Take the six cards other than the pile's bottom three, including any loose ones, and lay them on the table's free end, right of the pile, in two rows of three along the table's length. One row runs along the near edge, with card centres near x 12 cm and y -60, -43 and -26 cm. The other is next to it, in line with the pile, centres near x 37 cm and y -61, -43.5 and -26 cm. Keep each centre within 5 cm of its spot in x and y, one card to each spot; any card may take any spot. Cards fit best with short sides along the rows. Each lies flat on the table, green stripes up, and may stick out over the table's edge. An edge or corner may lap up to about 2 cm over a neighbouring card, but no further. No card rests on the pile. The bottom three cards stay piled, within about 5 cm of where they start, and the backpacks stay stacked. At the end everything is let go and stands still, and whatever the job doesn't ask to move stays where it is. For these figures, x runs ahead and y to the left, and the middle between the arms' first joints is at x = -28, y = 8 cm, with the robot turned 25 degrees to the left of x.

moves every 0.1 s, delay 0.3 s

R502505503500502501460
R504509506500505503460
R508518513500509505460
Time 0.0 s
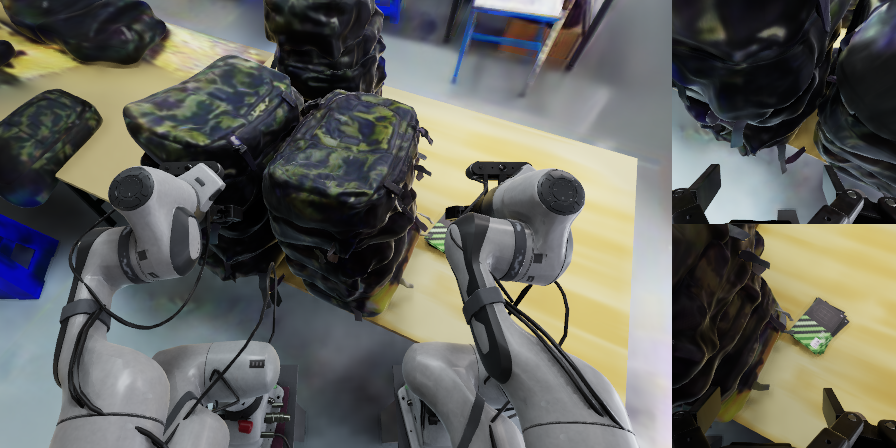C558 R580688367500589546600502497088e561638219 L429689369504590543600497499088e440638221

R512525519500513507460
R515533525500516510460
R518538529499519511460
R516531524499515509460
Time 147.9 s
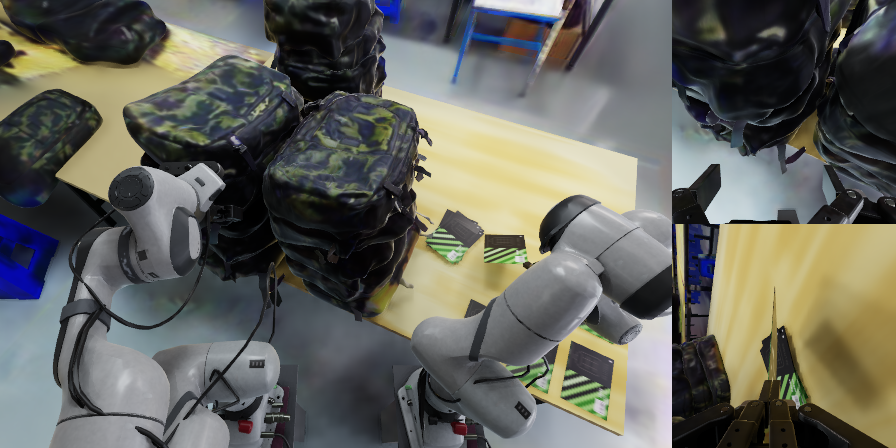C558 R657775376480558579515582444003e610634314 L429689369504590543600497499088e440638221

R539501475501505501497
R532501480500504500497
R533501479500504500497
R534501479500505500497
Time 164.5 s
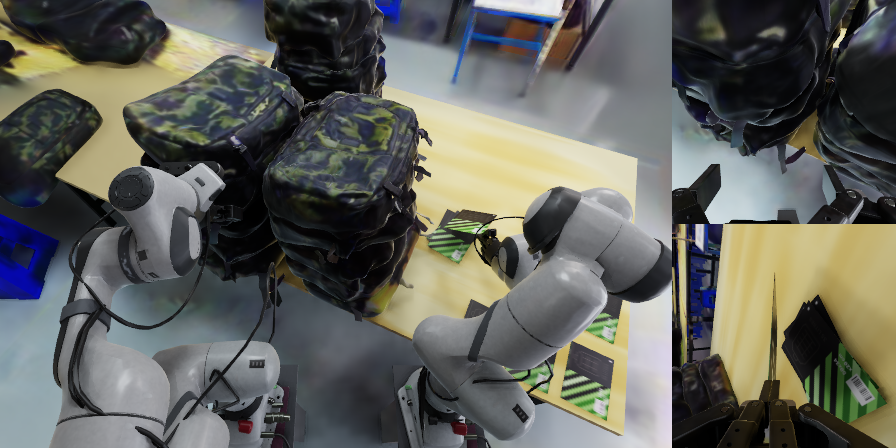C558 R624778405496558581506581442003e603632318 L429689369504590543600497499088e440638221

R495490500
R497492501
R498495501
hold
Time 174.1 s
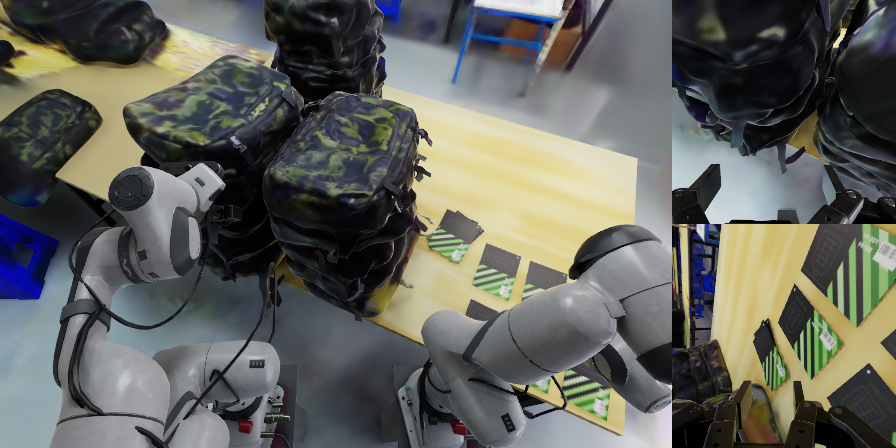C558 R655767341485557581510582444040e608624292 L429689369504590543600497499088e440638221

R501502501
R501502501
R501502501
R501502500
R501502500
R501502500
R501502500
R501502500
R501502500
R501502500
R502502500
R502501500
R502501500
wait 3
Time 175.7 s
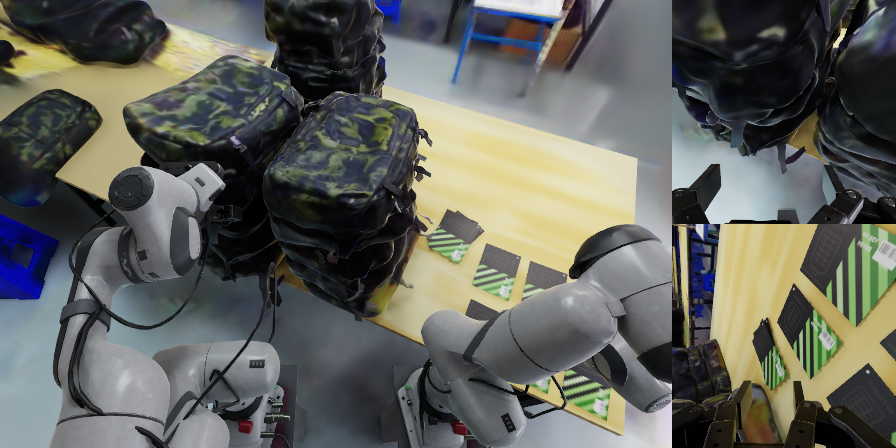C558 R655767341485557581510582444040e608625292 L429689369504590543600497499088e440638221

done
